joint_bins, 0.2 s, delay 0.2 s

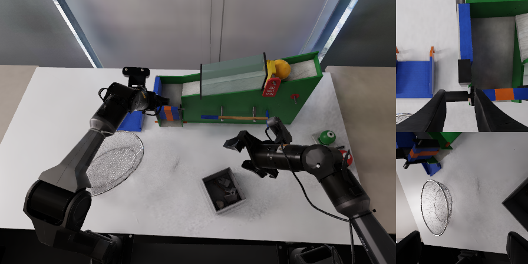R joints 23 70 -60 40 56 35, 246 -78 281, 29 65 -70, -35 -61 -71, 82. L joints -18 97 -85 10 50 -21, 439 209 236, 55 1 -84, -2 -100 -2, 29. Camera 3 0 875, 46 5 -89, 6 -100 -2

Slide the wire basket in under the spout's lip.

128 128 128 128 128 128 212 130 117 146 126 130 148 73
